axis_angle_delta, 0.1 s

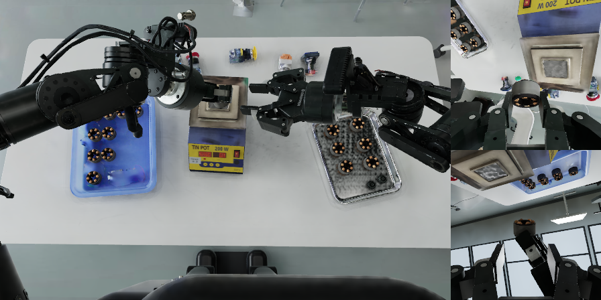R 413 -26 263, 23 89 -40, -94 31 16, 51. L 431 37 240, 30 -42 -85, 25 90 -36, 34. Camera 135 1 859, 28 3 -96, 2 -100 -3

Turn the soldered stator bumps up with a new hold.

right position: 0.6 3.4 -1.3; rotation: 0.52 0.49 0.70 0.4; gripper: 5.1
left position: -0.5 0.0 1.3; rotation: -0.60 0.55 0.59 2.6; gripper: 2.2
